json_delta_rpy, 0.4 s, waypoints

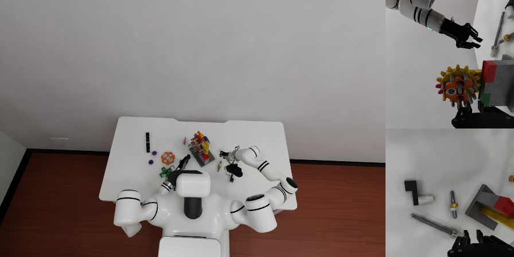R 391 -160 95, 33 31 -89, 29 87 41, 20. L 359 46 145, 85 -53 0, 0 -1 -100, 20. Camera -157 -18 1373, 50 3 -87, 4 -100 -2

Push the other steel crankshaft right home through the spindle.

{"right": {"position": {"x": -24.2, "y": -8.6, "z": -35.2}, "rotation": {"roll": -2.0, "pitch": -0.4, "yaw": 4.4}, "grip": 0.30}, "left": {"position": {"x": -0.1, "y": -0.1, "z": -0.1}, "rotation": {"roll": 0.0, "pitch": 0.0, "yaw": -0.1}}}
